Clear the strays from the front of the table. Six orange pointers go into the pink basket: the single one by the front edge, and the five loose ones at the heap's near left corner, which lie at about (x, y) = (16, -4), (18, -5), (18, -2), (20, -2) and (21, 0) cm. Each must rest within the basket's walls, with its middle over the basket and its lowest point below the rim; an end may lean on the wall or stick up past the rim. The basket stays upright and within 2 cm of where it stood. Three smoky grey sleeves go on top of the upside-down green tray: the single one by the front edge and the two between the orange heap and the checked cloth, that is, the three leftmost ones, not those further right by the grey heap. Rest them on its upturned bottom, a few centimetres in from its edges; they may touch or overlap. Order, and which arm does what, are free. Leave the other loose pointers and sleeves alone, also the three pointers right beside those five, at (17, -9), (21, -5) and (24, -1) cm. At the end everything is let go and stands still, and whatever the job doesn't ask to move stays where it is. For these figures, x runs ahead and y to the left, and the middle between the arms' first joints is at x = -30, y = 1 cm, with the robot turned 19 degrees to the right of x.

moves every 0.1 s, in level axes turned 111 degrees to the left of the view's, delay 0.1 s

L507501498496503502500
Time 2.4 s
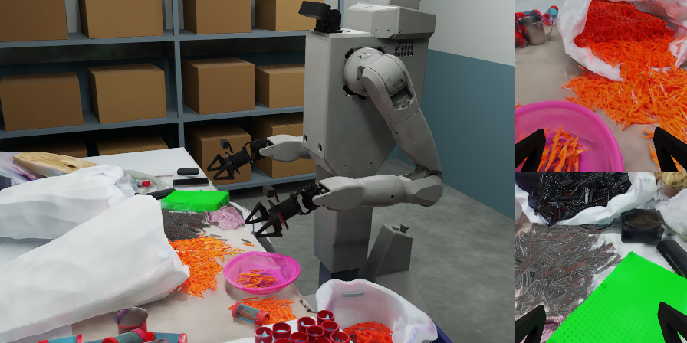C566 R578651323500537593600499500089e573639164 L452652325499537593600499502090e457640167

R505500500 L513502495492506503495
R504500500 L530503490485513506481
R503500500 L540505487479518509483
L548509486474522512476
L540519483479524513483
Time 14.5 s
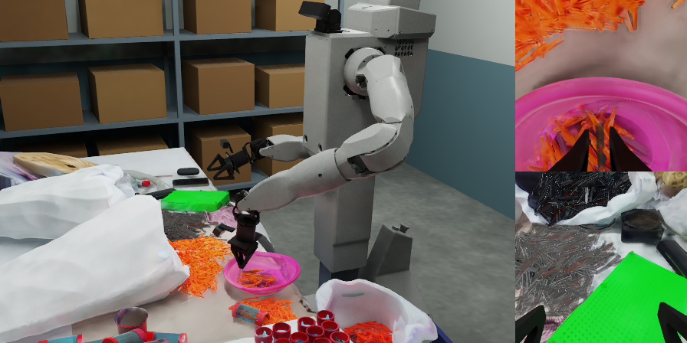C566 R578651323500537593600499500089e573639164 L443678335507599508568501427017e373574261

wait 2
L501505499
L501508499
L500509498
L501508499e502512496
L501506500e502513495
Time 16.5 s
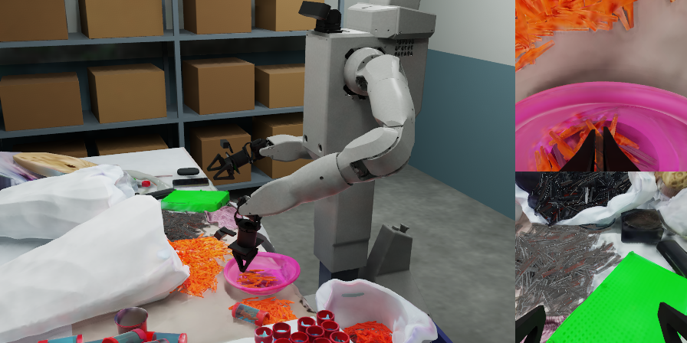C566 R578651323500537593600499500089e573639164 L442680335512599510563500423007e372576258

L500479498503501497494
L502485492
L503488497
L500494501
L499497502
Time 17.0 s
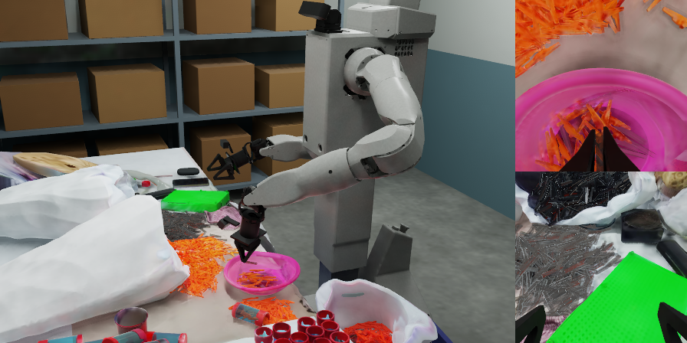C566 R578651323500537593600499500089e573639164 L443673333515598512562500422007e369574254

L500498502
L500498503
L500498503
L500498502
hold
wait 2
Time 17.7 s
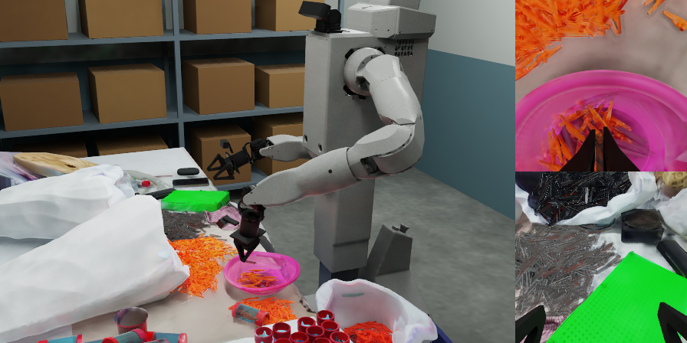C566 R578651323500537593600499500089e573639164 L443673334515598512562500422006e369574254

hold
L507494498
L514488495
L533478489500501499495
L546472484
L561471483500503499495
L571469485502503500495e519480544
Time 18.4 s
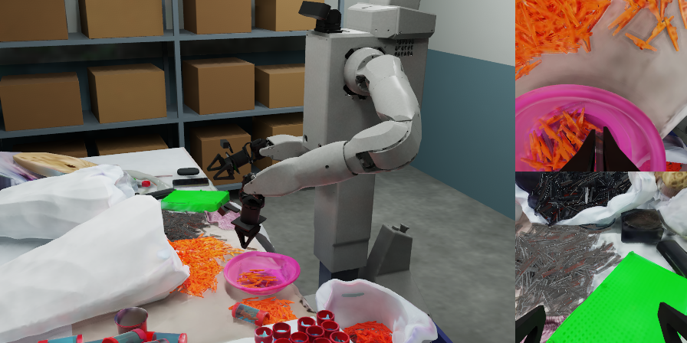C566 R578651323500537593600499500089e573639164 L456665329515598512563499422006e372572260

L584475481502503500495e529493549
L594484475501504499495e537508550
L590508473499505499495e543530543
L579529472498505499495e546544533
L558551474498503500495e541550519
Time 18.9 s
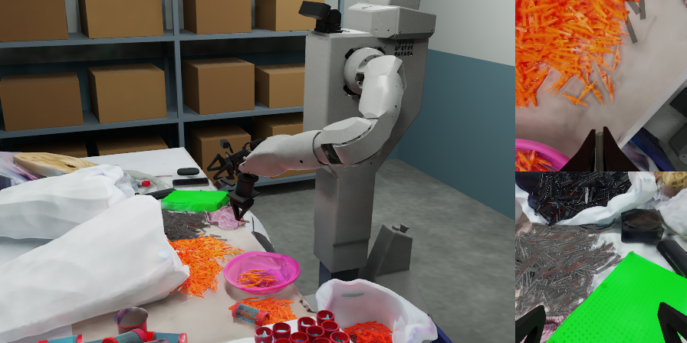C566 R578651323500537593600499500089e573639164 L491661323516598516560503420006e384575276

L543561476497502499495e536549509
L526555484
L513544490499501500495
L505528497
L504518501e506517494
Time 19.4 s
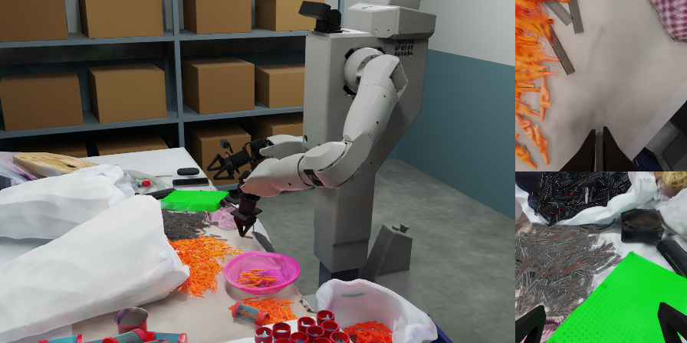C566 R578651323500537593600499500089e573639164 L502685316516598512559500419006e397591279

L503511500e504515492
L501512496
L500511490497501501517
L500505494498501500517
L501502498499501500513
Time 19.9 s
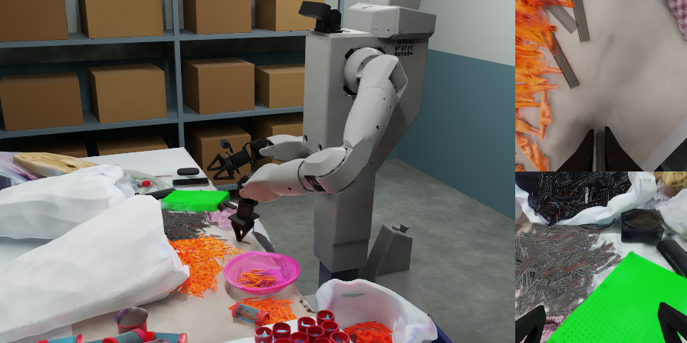C566 R578651323500537593600499500089e573639164 L503687317516598513559501419021e398595278

L500502499
L499502498
L500502497
L500501498
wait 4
L493493502500498500500
L485485505500496500500
L469480510500492500505
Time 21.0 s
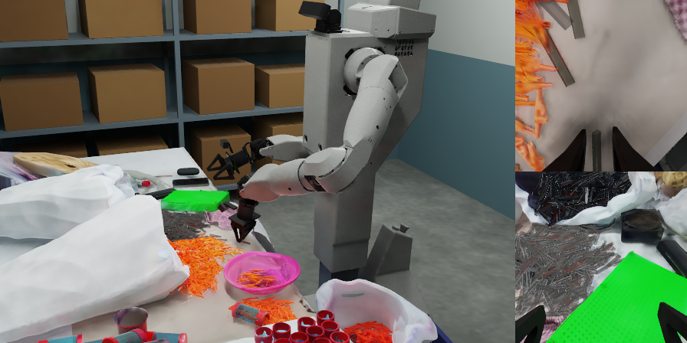C566 R578651323500537593600499500089e573639164 L502686316516598511560499420022e396593277

L456478517501489500505
L461487516501491501500
L472498510501493501500
L491506504501497500500
L500511499
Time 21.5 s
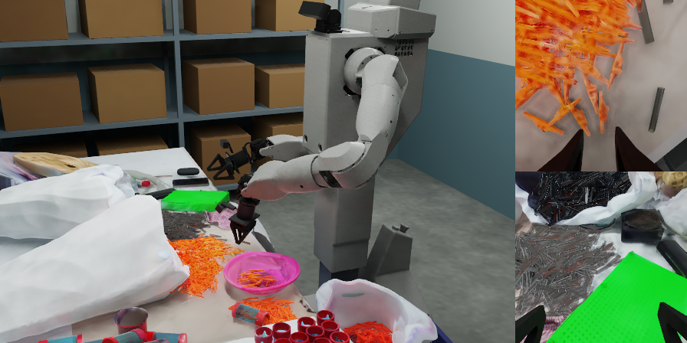C566 R578651323500537593600499500089e573639164 L487681323514598515569502428026e388589272

L501512498
L500510499
L501506500
L501504501e502507497
L501503500e501506496
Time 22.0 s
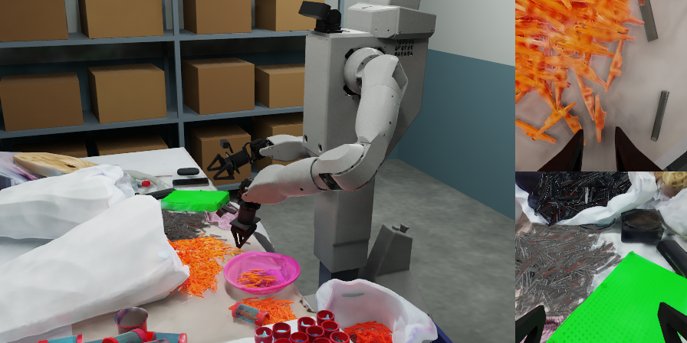C566 R578651323500537593600499500089e573639164 L488685322514598515569501428026e388590271

L500503498
hold
hold
hold
L498503499
L497506497
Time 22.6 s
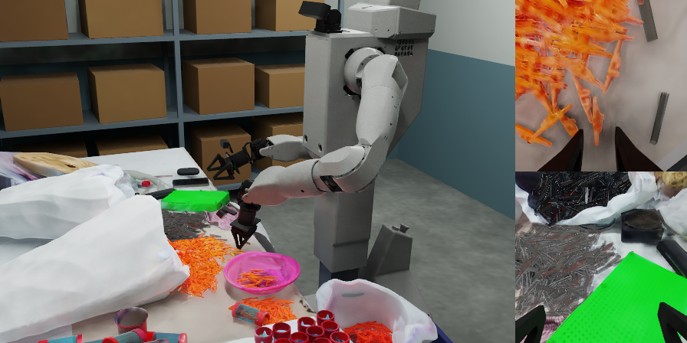C566 R578651323500537593600499500089e573639164 L488685322515598515569501428026e389592271

L498507498
L499507498
L500506499
L501505499
L502503499500500500474
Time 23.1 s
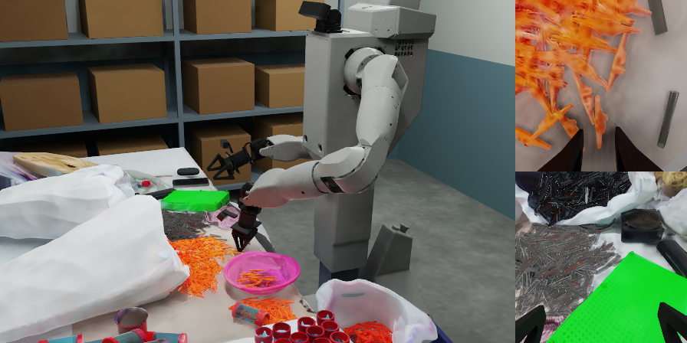C566 R578651323500537593600499500089e573639164 L487688322514598515569501428026e389592270

L501503498499500500474
L500502498499500500489
L500502499500500500495
L500502499500500500495
L500502498499500500495
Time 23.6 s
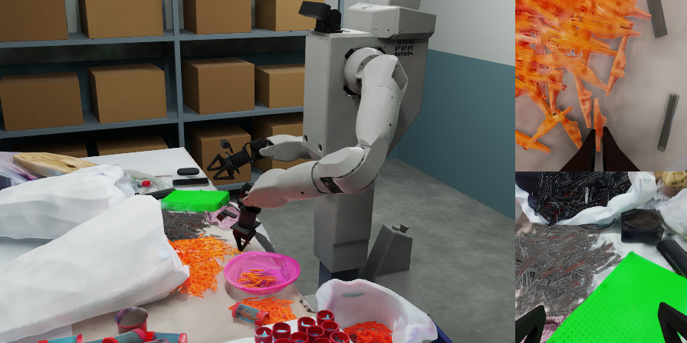C566 R578651323500537593600499500089e573639164 L487688322514598515569501428006e389593270

L500502498
Le500504496
Le500504496
L500502497
L499501498
hold
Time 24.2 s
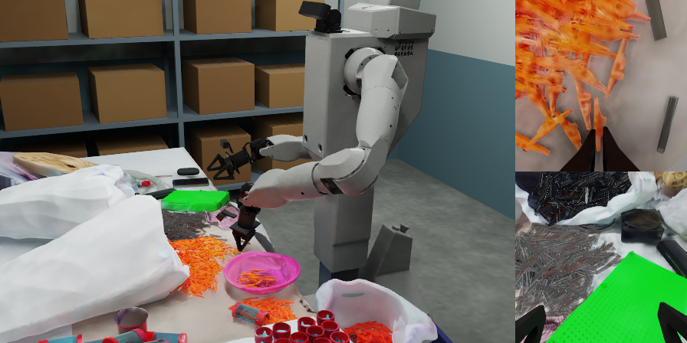C566 R578651323500537593600499500089e573639164 L487688322514598515569501428006e389593270

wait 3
L498492499
L496484499
L483468503501495499495
L470453510502490499495
L450454515502486500495
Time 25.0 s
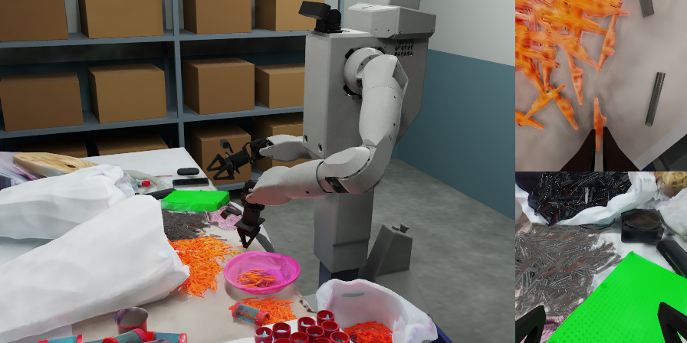C566 R578651323500537593600499500089e573639164 L483680318514598512573498431006e383589265

L438461517503485501495
L429475515503484501495
L427484513502484500495
L433494512502485500495
L441501511502487500495
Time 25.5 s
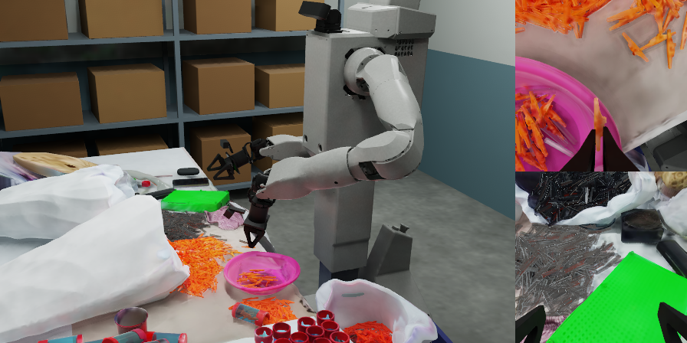C566 R578651323500537593600499500089e573639164 L450670323509598517588500452006e369577251

L455508510502490500495
L467511509502492500495
L481508508502494500495
L491506507501496499495
L498501506501498499519
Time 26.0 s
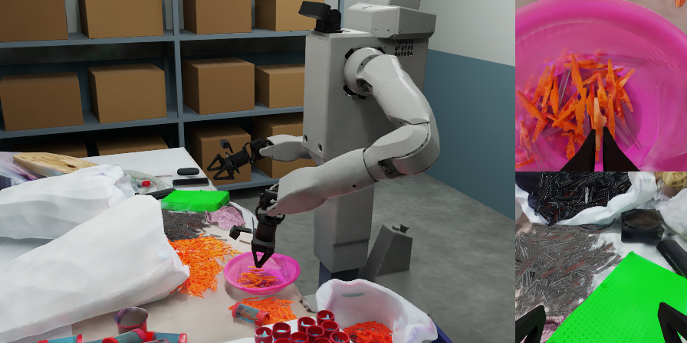C566 R578651323500537593600499500089e573639164 L435677325506598518593501464006e365574244

L501498507502499499519
L502496507502500500514
L502496506
L503495507
L502495507
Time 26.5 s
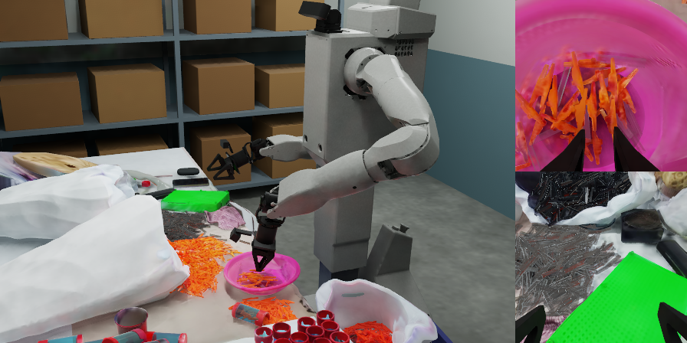C566 R578651323500537593600499500089e573639164 L435678325507598518593500464023e365574244

L502494507
L501495505
L500497503
L500499502
hold
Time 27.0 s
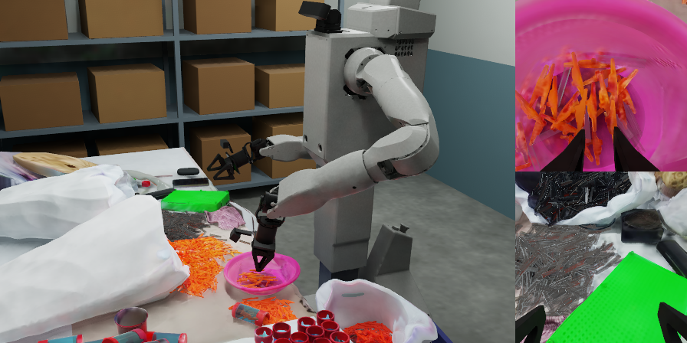C566 R578651323500537593600499500089e573639164 L435678325506598518593501464023e366575245

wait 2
L507493501
L513487500500499500500
L534482500501498499500
L551482499
L569489497500499498500
L575495497500498498500
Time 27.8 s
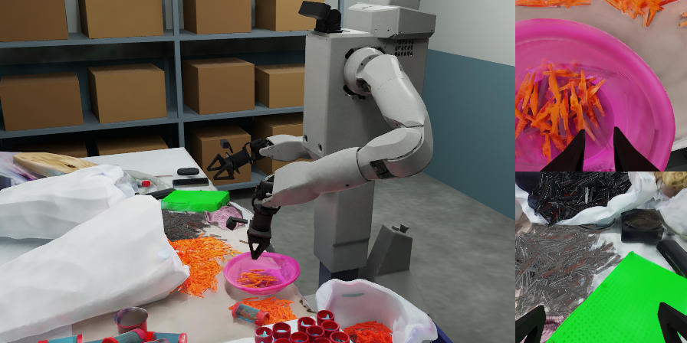C566 R578651323500537593600499500089e573639164 L450671325504598520595502469023e370579251

L575505497500498498505
L571511497499499498505
L556520496
L542526496499499500500e529521524
L522524496e518512515
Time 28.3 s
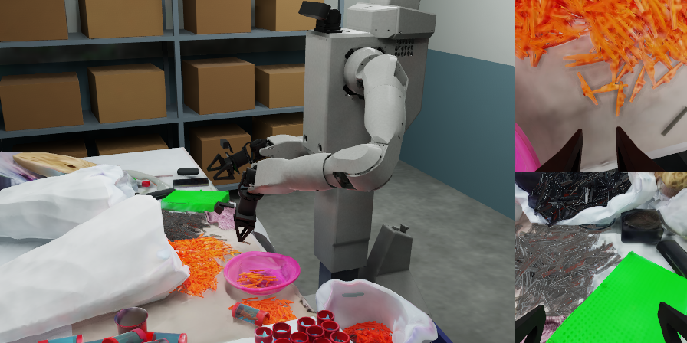C566 R578651323500537593600499500089e573639164 L481676325506598521596500472028e383590265

L508518499
L501512503
L499512503
L499511500
L501510498
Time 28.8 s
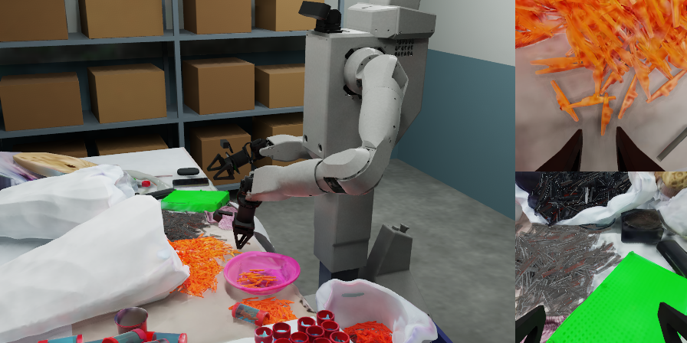C566 R578651323500537593600499500089e573639164 L482683325505598520596501472028e388593268

L501508498
L500507498
L500504499
L500502499
L500502499
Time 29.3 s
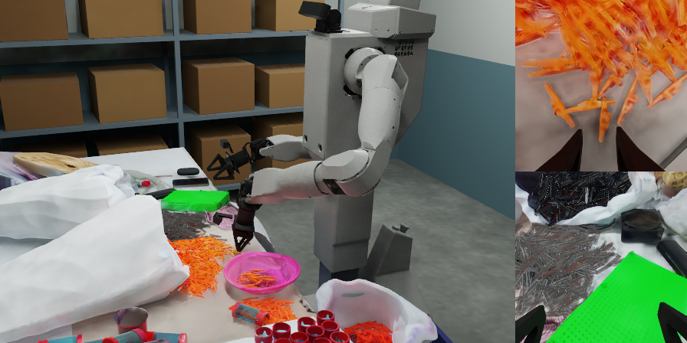C566 R578651323500537593600499500089e573639164 L483685325505598520596501472028e389594268

L500502499
L500502499
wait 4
L501501499500502499507
L502503498500504500507
L501504497500505500500
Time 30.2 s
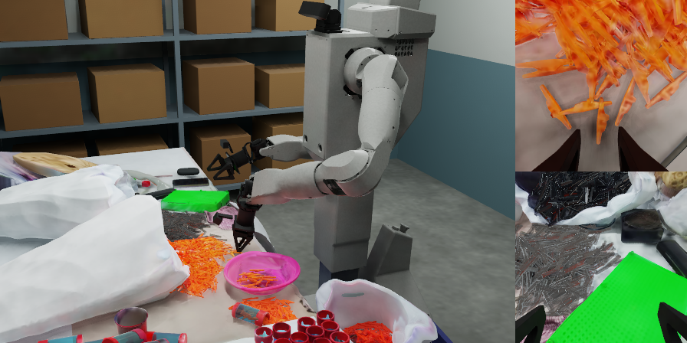C566 R578651323500537593600499500089e573639164 L483685325506598520596500471032e389594268

L501504498500505500500
L500503500
L500504500
L501504500
L501504499
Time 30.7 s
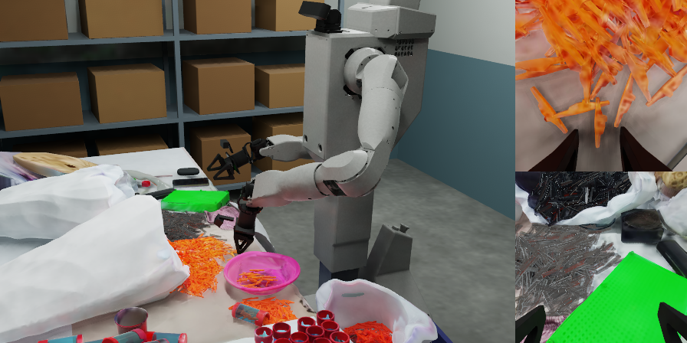C566 R578651323500537593600499500089e573639164 L483688324507598520594500466034e389595268

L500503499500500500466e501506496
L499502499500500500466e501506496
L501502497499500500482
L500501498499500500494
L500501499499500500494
